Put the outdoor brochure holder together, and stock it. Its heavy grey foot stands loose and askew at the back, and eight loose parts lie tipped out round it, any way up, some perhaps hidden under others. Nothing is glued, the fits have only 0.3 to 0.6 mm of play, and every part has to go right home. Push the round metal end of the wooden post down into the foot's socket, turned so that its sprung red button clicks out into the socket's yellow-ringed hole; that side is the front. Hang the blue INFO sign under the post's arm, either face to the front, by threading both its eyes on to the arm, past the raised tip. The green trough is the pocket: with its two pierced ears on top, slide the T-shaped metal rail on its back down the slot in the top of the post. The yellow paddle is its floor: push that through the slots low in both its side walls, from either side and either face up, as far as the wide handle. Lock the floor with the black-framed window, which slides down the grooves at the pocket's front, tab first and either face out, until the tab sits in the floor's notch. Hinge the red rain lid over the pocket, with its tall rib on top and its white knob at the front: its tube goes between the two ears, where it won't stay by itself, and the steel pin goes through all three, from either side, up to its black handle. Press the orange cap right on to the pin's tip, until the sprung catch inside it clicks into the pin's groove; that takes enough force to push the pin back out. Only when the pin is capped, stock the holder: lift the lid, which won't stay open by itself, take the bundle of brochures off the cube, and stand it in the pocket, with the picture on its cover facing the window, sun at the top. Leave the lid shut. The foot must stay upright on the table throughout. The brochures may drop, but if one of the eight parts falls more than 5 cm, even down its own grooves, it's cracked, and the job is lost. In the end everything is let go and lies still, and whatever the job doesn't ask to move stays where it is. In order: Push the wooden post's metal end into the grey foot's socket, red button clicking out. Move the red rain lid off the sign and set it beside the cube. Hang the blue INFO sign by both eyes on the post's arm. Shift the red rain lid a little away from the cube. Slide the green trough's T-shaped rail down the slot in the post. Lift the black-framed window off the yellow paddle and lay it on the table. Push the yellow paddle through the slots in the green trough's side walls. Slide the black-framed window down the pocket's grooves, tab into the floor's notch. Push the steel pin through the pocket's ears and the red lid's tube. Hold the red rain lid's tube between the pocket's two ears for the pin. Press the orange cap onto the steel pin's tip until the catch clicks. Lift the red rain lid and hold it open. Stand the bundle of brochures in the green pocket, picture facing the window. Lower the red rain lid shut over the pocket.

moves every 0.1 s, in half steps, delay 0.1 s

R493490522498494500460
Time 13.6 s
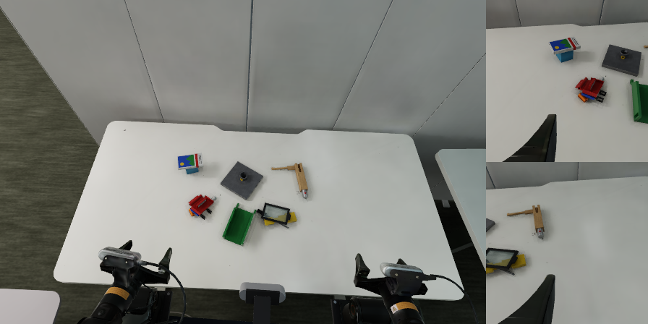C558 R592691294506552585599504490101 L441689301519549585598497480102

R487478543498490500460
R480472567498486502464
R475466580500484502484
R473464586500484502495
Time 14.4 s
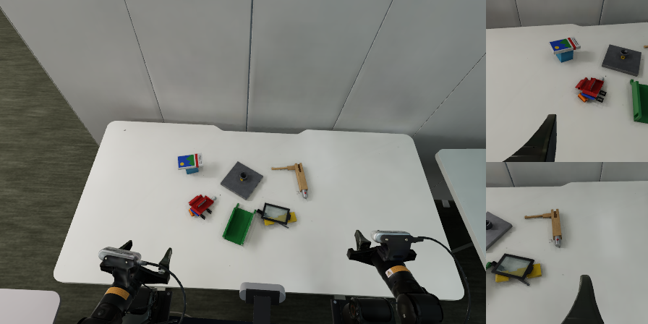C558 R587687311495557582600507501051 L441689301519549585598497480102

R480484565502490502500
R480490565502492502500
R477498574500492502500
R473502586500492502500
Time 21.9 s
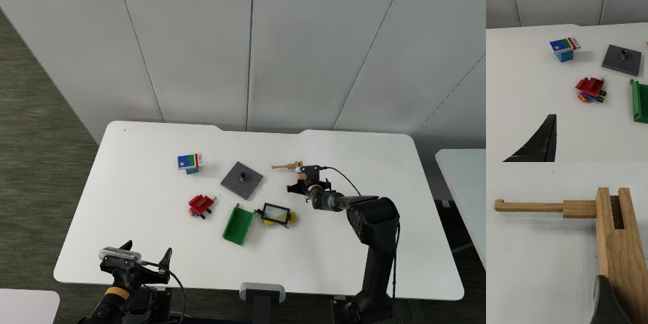C558 R565752384492572569599500512028 L441689301519549585598497480101

R496486500
R496488500
R498492500
hold
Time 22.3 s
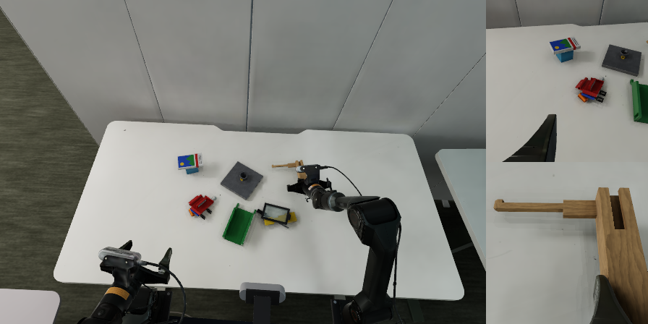C558 R565751385492572569599501512028 L441689301519549585598497480101

hold
hold
R480492505506498498490 L507478510494502494460
R463484512512494497490 L513456519489502491460
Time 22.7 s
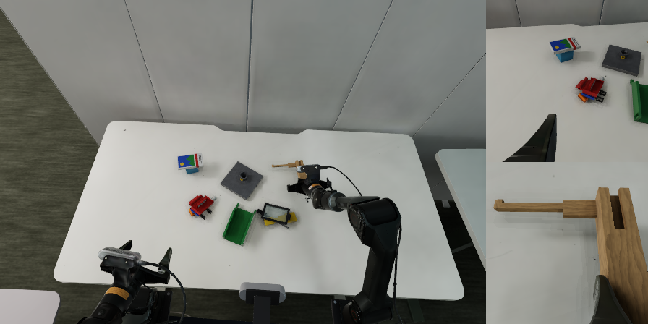C558 R565751384492572569599500512028 L441689301519549585598497480094

R443474514520492493490 L520438537483502485460
R431468518526490492490 L525432549481502483476
R427466519527490490490 L529430554481504481490
R449476517520494495490 L525450541487502485500
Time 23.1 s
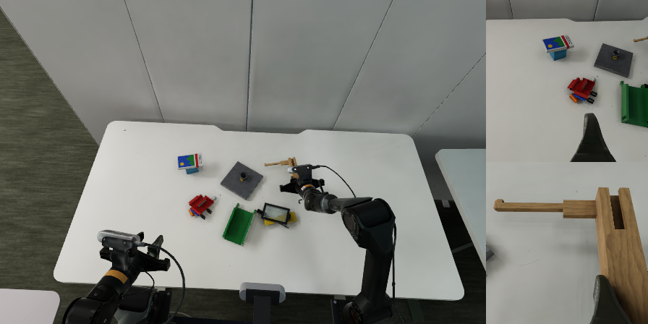C558 R557747385490566575599496516028 L443680306523557579597489480045

R449478511520496493490 L527458546487500487500
R442476508521496491490 L528460556485500489500
R432470504525496488490 L536454568483502487500
R448476505521496491490 L529464552487502489500
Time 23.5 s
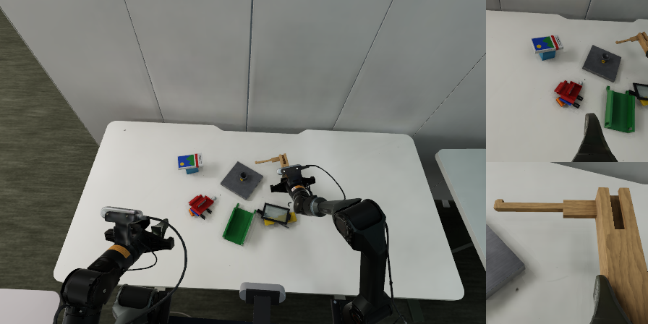C558 R547743386490558581598490519028 L448673314527562574596481481045

R450476499521498489490 L533472554487500489500
R448474495523500487490 L536476562485498489500
R441470490525500484490 L539476576483498489500
R453476493519500489490 L530480558490498493500
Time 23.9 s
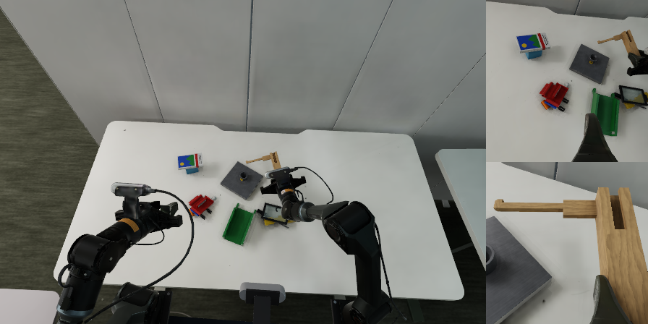C558 R538739385492550586596481520028 L453669323532567567595474482045

R457476487519500487490 L536486558489500491500
R457476481519502485490 L542490563487498491500
R452474473521502481490 L551494575483498491500
R461480480517502485490 L540494556487498491500
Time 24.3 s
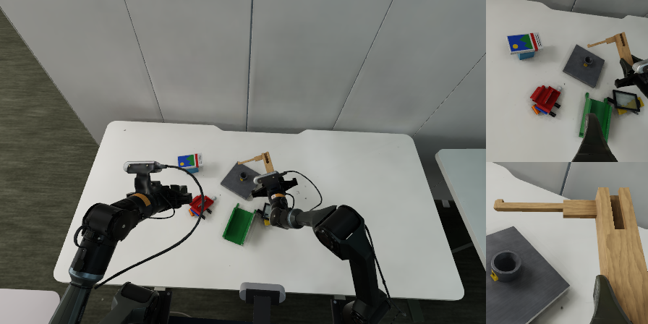C558 R531735382495542591594471519028 L459668333534571562594469484045

R473484484513502489490 L540500556490498493500
R481486487511504489490 L546508561488498493500
R481486485511504489490 L556508569487498491500
R483490489509502491490 L543506553490498493500
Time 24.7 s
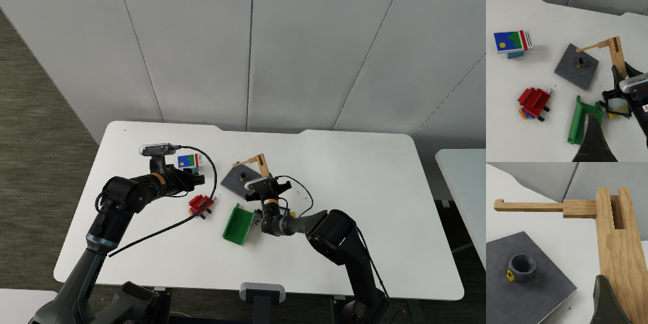C558 R526732378498537593592464516028 L466669343535575556593466488045

R488494495508502496490 L545516551488498493500
R494498502506502498490 L549516553488498493500
R496498504 L558522560486498493500
R496498504 L547518547490500493500
